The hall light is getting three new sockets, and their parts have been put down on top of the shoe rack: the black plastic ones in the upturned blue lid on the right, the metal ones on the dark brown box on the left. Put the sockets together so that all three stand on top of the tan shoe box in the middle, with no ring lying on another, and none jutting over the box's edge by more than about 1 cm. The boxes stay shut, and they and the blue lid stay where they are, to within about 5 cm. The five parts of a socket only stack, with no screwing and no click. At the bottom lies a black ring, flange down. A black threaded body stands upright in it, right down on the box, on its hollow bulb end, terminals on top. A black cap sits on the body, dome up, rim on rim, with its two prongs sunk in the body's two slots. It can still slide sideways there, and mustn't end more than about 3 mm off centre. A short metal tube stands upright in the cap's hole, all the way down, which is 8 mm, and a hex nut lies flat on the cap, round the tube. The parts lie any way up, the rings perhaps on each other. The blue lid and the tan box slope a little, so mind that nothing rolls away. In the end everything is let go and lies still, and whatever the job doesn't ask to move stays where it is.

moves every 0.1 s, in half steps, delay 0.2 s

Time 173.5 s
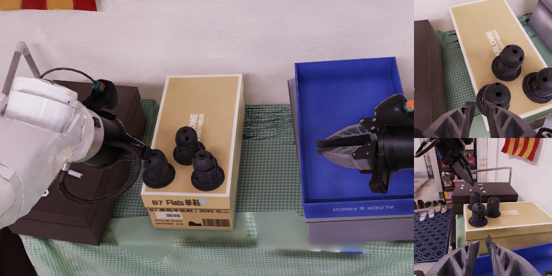C551 R513682392410534527529500596015e597646301 L441690406523585547592497462016e419605303

L434500523504478502500
L428504523502476502500
L455504515500486500500
L457510514502486500500
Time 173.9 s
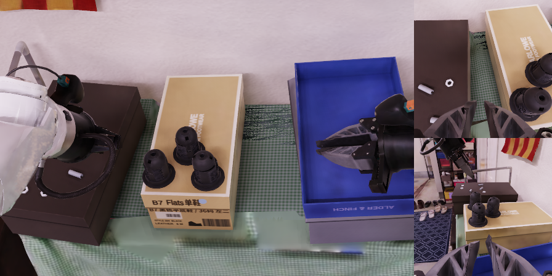C551 R513682392410534527529500596015e597646301 L428689411514584552597498476016e417607303

L442516520502480502500
L430520521502476502500
L455514513502486500500e487518507
L457518512502486500500
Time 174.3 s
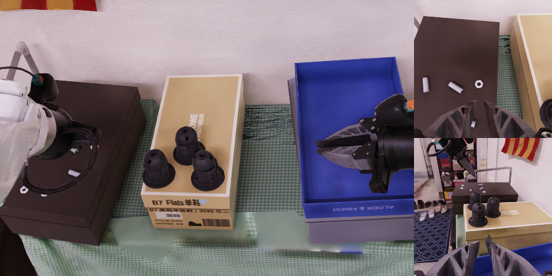C551 R513682392410534527529500596015e597646301 L417690414507583555599499489016e416609305

L452522519502482500500
L451524517500484502500
L461520514500488502500
L477512508502492500500
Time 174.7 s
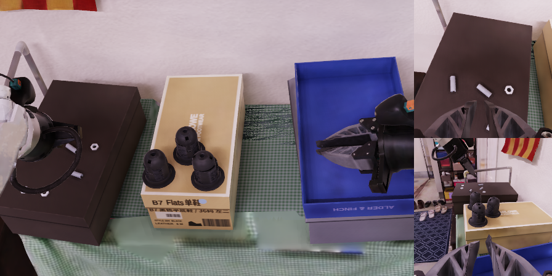C551 R513682392410534527529500596015e597646301 L407694417500583556600500500016e414613307

L483512506502494500500
L481512506500494500500
L481512506500494500500
L486510505500494500500
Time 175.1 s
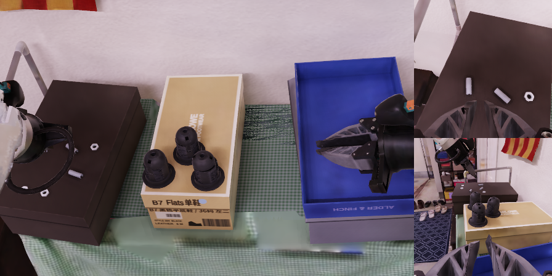C551 R513682392410534527529500596015e597646301 L403696419497582557600500505016e414616309

L488508505
L488508505500496500500
L488508505502496500500
L490508505502496500500
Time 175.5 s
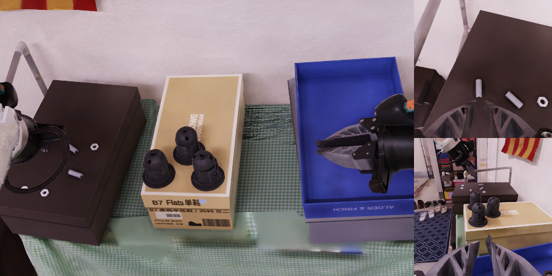C551 R513682392410534527529500596015e597646301 L399698420495582557600500509016e414617310

L494506503
hold
hold
hold
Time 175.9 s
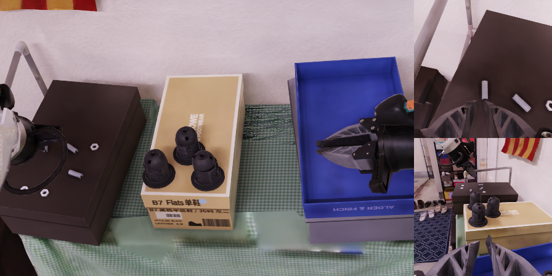C551 R513682392410534527529500596015e597646301 L398699420494582557599500510016e414619311

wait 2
L501510506
L501520512
L501532514
L504534518
L502530518
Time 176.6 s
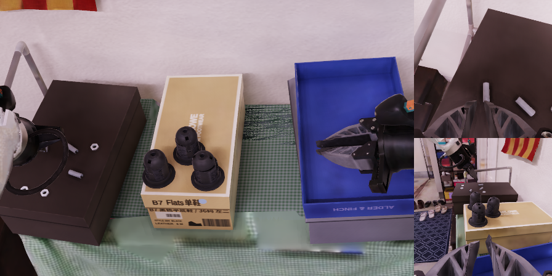C551 R513682392410534527529500596015e597646301 L398702423494581558599500511016e415621313

L504524516
L503518510
L505512508
L504506504
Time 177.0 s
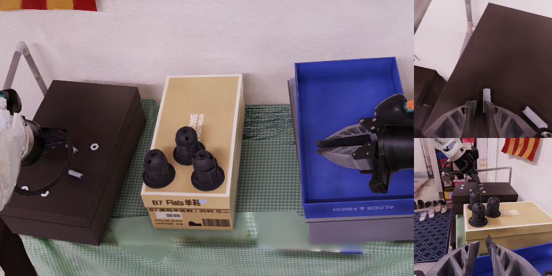C551 R513682392410534527529500596015e597646301 L397707425493582558599500511016e416626316

L504504502
L504502500498500498485
L506504499498500500485
L504504498498500500494
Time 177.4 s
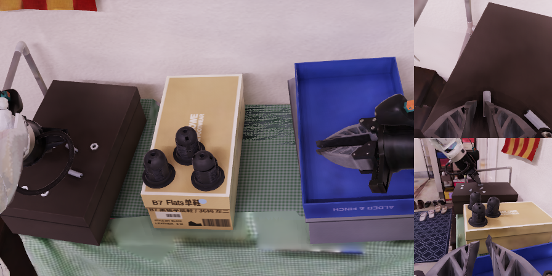C551 R513682392410534527529500596015e597646301 L397707426494582558599500511007e417627317

L504502498498502500494
L502502498498500500495
L502496500
L502492500
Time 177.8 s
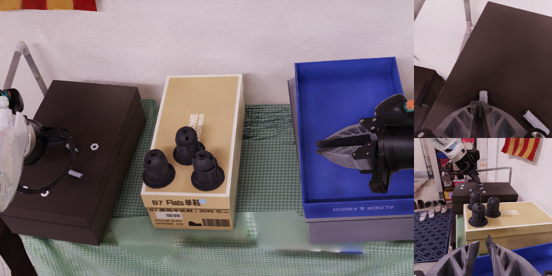C551 R513682392410534527529500596015e597646301 L398707426494582557599500511007e417627317

L500482500
L498476500
L498470502
L498470502
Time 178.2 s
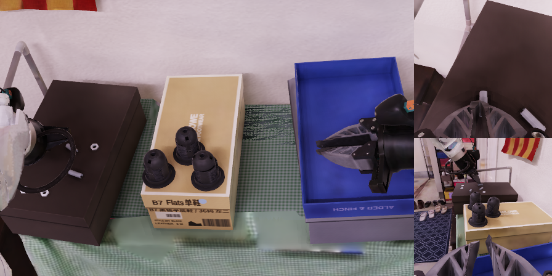C551 R513682392410534527529500596015e597646301 L398705426494582556599500511007e417626317

L498480504
L498488502
L498494502
L498494502
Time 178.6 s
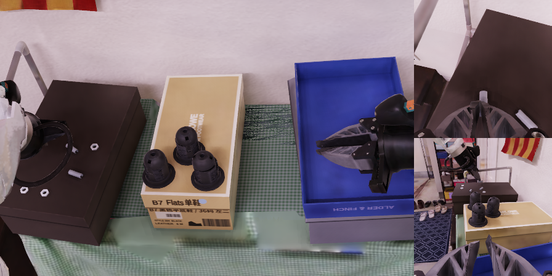C551 R513682392410534527529500596015e597646301 L398702426494582556599500511007e417625316

L498496500
L498496500
L498496502
hold
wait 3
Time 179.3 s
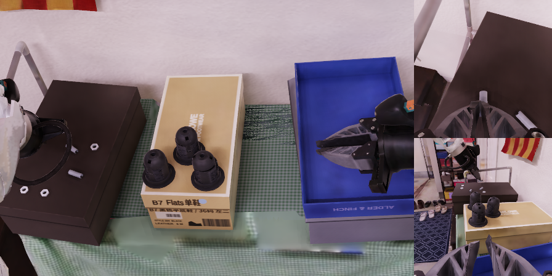C551 R513682392410534527529500596015e597646301 L398702426493582557599500512007e417624316

L508498499501510506494
L514496499501518510494
L522492498501526514494
L526490497502530518494
L530490497502532518494
L530490497500532518494
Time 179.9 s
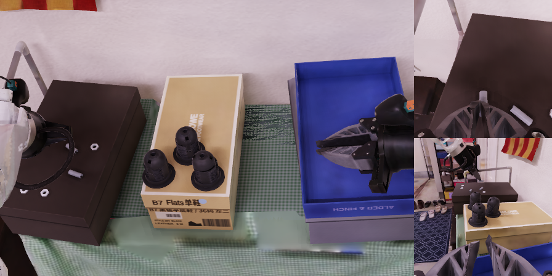C551 R513682392410534527529500596015e597646301 L401701426495581558599511494007e418622315

L528490497500530520494
L530490499502532520494
L530492497502532518494
L528492497500532520494
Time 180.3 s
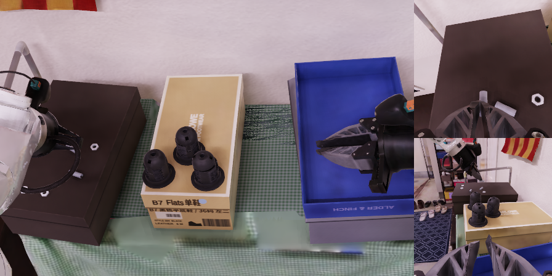C551 R513682392410534527529500596015e597646301 L407699425497580560592525471007e421618315

L530490497500532520494
L530490499502532518494
L528490497502532518494
L528492495500532520494
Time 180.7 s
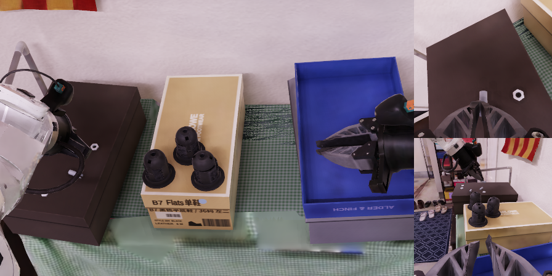C551 R513682392410534527529500596015e597646301 L413698425500579561578538450007e424615314

L530492497500532520494
L530490497502532520494
L528492497502532520494
L528492495500532518494
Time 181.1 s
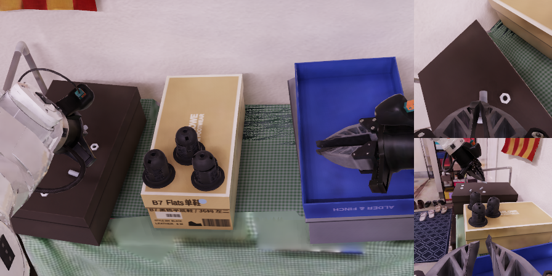C551 R513682392410534527529500596015e597646301 L418696424503579561558549434007e428612314

L528492495500532518494
L528490497502530520494
L528492497500532520494
L528490497500532520494e510492497
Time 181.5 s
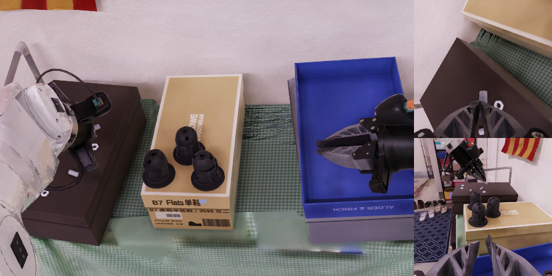C551 R513682392410534527529500596015e597646301 L424695423506579561533556424007e431610313

L526490497502530520494e508492497
L534490499502532518494
L532492499502532518494
L528492499502532518494
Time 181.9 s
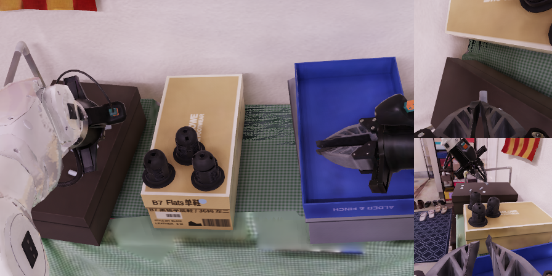C551 R513682392410534527529500596015e597646301 L430694423508580559506559419007e434608313

L526492497500532520494
L526490497500532520494
L528488499502532520494
L526488499504532520494
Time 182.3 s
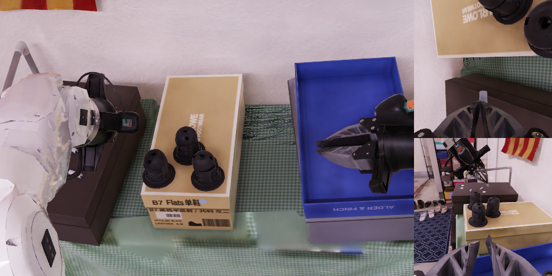C551 R513682392410534527529500596015e597646301 L435693422511582557477558421007e438607313

L528490499502532520494
L528492497500530518494
L530490499502532518494
L528492499502532520494
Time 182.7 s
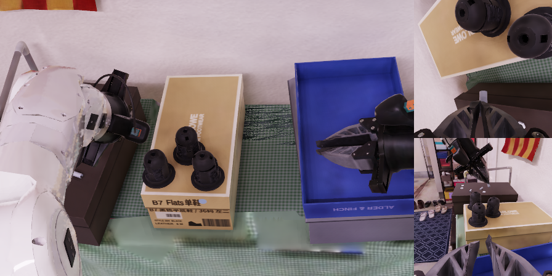C551 R513682392410534527529500596015e597646301 L441691421512583555452553431007e443606313

L526492497502532520494
L528490499502532520494
L528490499502530520494
L530490499502532520494
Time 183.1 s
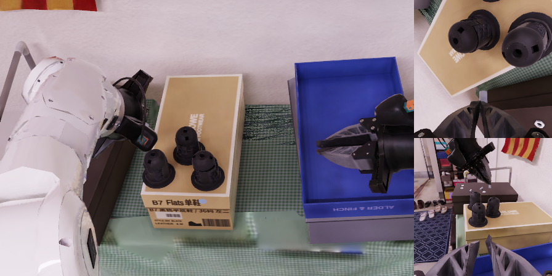C551 R513682392410534527529500596015e597646301 L446690421513584553429545445007e447605313

L528490497500532520494
L526490499500532518494
L528490499502532518494
L528494497502532520494
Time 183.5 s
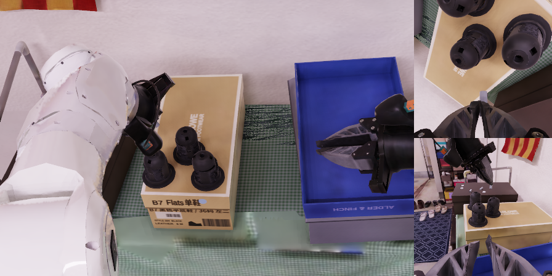C551 R513682392410534527529500596015e597646301 L452687420513585550413534465007e451605313

L530494497500532520494
L530492497500532518494e504500500
L530494499502532518494e502500500
L532494497502530516494
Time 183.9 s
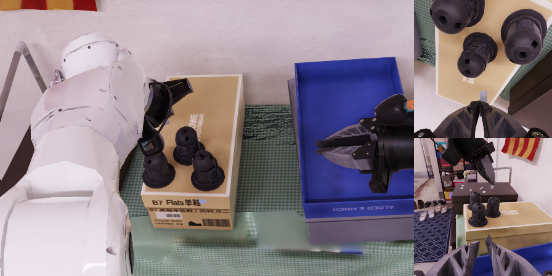C551 R513682392410534527529500596015e597646301 L457686420511587548403519488007e454605313

L520494498501518510494
L518500500501518510494
L514506503499522512494
L516508502499518510494
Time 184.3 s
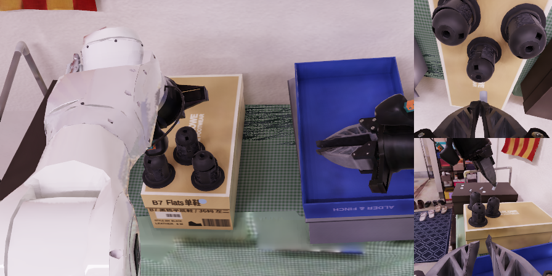C551 R513682392410534527529500596015e597646301 L460685419510588547401509505007e455605313

L510514501501512506494
L508516501501512506494
L506520499499510506494
L506518501498510504494
